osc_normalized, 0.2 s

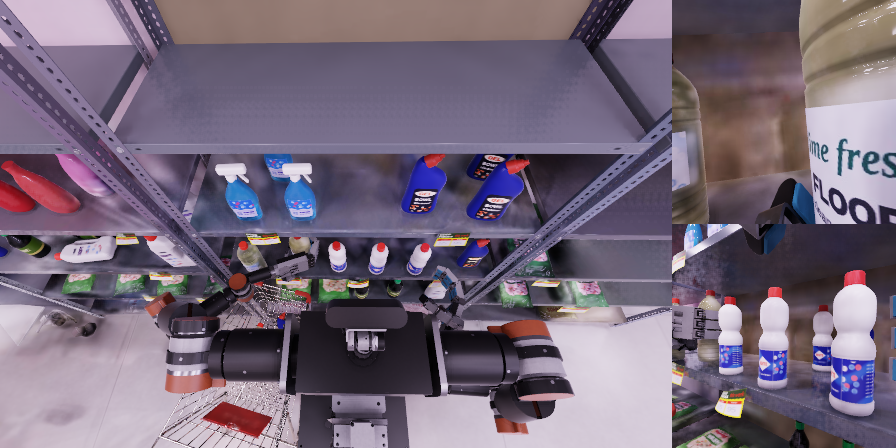R 241 -258 156, 54 84 5, -73 43 53, 121, tips -102 -40 148, -150 -182 138, -123 -202 135, -93 -218 133. L 467 238 102, 96 27 -2, 25 -86 45, 22, tips -98 71 131, -91 103 128, -63 115 123, -39 132 120. Camera -104 43 1227, 50 3 -86, 1 -100 -2

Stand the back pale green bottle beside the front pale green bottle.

[0.000, 0.000, 0.000, 0.000, 0.000, 0.000, -0.70, 0.000, 0.000, 0.000, 0.000, 0.000, 0.000, 0.000, 0.000, 0.000, 0.000, 0.000, 0.000, -0.061, 0.004, -0.024, 0.007, 0.008, -0.095, 1.00, 0.000, 0.000, 0.000, 0.000, 0.000, 0.000, 0.000, 0.000, 0.000, 0.000, 0.000, 0.000]
